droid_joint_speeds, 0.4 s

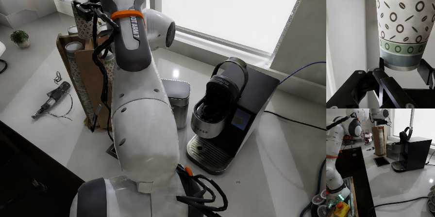R joints 6 32 35 -60 72 136 -89, 681 523 589, 18 98 2, -98 18 1, 55. Camera 139 -6 866, 61 27 -75, 41 -91 0

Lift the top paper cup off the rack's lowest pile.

[0.00, 0.00, 0.00, 0.00, 0.00, 0.00, -0.01, 0.38]
